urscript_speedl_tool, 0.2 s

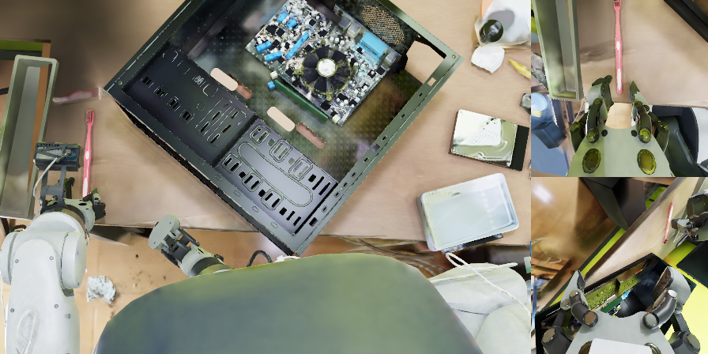R -134 1044 82, -40 77 49, -68 -61 41, 121. L -315 1062 164, -7 86 50, 100 9 -1, 28. Camera 1103, 0 98 18, 100 0 0

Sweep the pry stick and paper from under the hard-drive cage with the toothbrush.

speedl(in_tool([0.008, -0.014, 0.023, 0.00, -0.01, -0.06]), a=5) # right
rq_move(0) # right
speedl(in_tool([0.000, 0.000, 0.000, 0.00, 0.00, 0.00]), a=5) # left
rq_move(196) # left
